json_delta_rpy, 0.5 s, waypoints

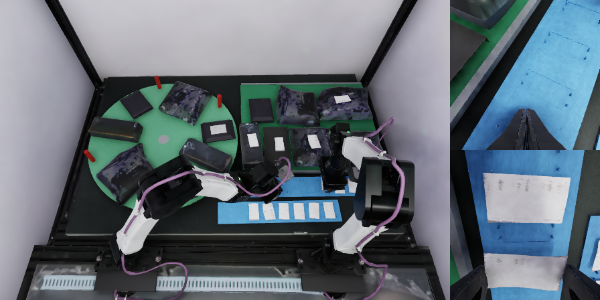R 255 -329 33, -3 0 -100, -100 -3 3, 56. L 250 -168 16, 34 -64 -69, -88 -47 0, 0. Camera -166 -7 965, 51 2 -86, 2 -100 -2

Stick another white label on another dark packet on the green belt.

{"right": {"position": {"x": 0.0, "y": -2.0, "z": 18.2}, "rotation": {"roll": 0.1, "pitch": -1.0, "yaw": 0.0}, "grip": 0.58}, "left": {"position": {"x": -3.2, "y": 5.6, "z": -10.1}, "rotation": {"roll": 2.0, "pitch": 1.0, "yaw": -0.1}}}
